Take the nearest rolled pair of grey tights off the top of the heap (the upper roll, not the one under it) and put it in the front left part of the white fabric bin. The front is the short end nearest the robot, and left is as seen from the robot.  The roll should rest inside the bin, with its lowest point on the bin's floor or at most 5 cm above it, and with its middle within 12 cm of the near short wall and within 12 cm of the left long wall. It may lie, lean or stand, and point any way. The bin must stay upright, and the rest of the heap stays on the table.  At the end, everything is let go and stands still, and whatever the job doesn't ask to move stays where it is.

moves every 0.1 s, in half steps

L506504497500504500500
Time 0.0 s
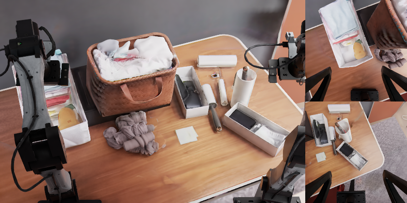C548 R596703454499588548600500502098 L422705449497589545600500505098

L511508493500508502500
L526520483501518504494
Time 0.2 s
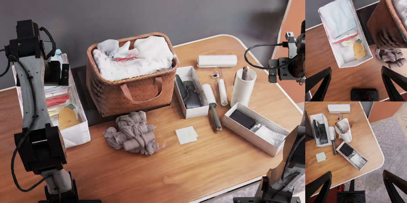C548 R596703454499588548600500502098 L422706449498589545600500504097

L542530473503530508494
L560538462505544511489
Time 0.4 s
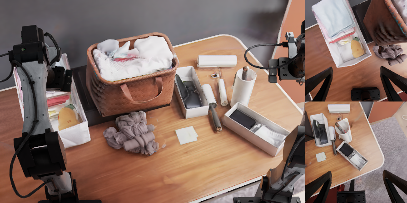C548 R596703454499588548600500502098 L426709446500590545600502497091

L570544459508554515492
L576550458508560515488
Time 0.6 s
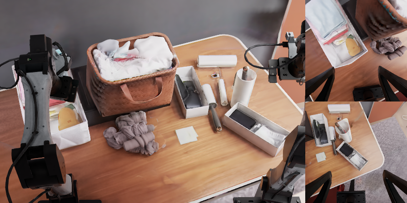C548 R596703454499588548600500502098 L432713442504589545598505483083

L580554458508562517492
L578556462510562517489
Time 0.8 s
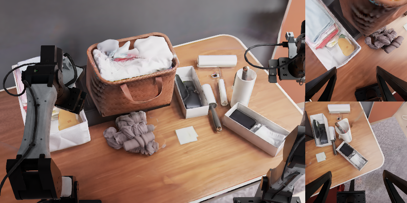C548 R596703454499588548600500502098 L439718437508589545594508467076

L578558464510562517492
L575562470510560517489
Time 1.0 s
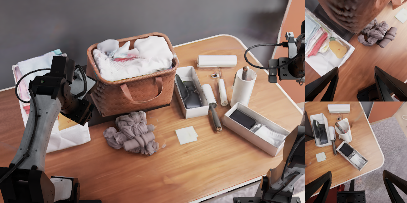C548 R596703454499588548600500502098 L446723433513589544586512451069

L574564476510560517493
L575570482510558517491
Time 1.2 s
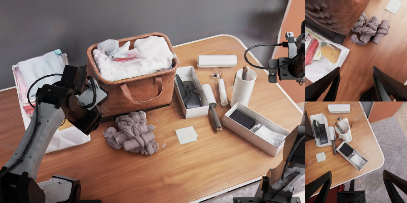C548 R596703454499588548600500502098 L452729430517589542576515437063

L574574488512558518494
L575578498512558516492
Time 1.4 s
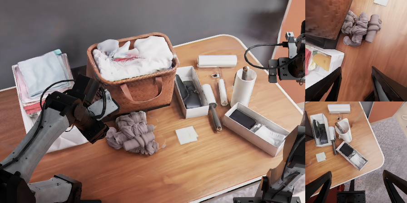C548 R596703454499588548600500502098 L458736428520590539564519425057

L576582508514556516494
L570578522515552512494
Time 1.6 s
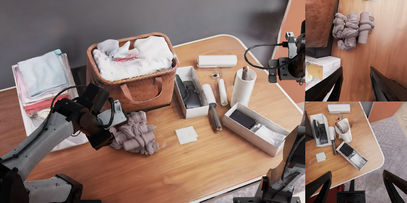C548 R596703454499588548600500502098 L464743428522590538551522417053

L565574529513548510500
L550554531513536506500
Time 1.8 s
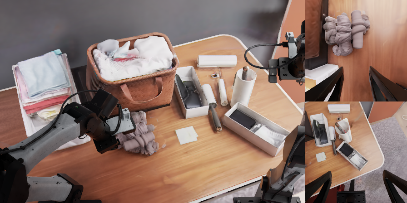C548 R596703454499588548600500502098 L468750429523591535540524412051

L541534528512528502500
L528512520512518500500
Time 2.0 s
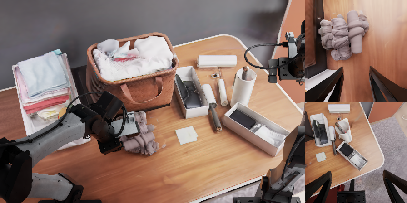C548 R596703454499588548600500502098 L470753431524590536535526410051

L516502512508510499500
L507502505504508501500
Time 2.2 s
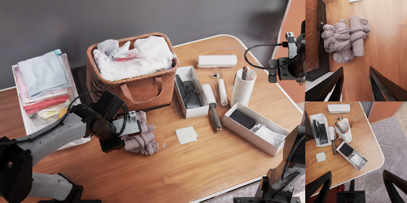C548 R596703454499588548600500502098 L472753432525589537534528410051

L502506500
L500506498
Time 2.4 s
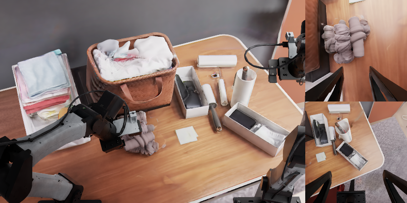C548 R596703454499588548600500502098 L472753433526589538533529410051

L500506498
L500506498
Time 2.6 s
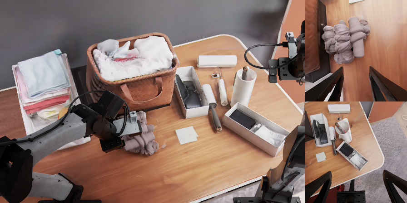C548 R596703454499588548600500502098 L472753433526589538532529410051

L498506498
L498504498
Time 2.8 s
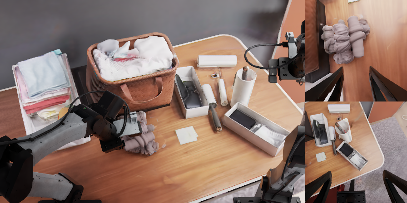C548 R596703454499588548600500502098 L472753433525589537531529409051

hold
hold
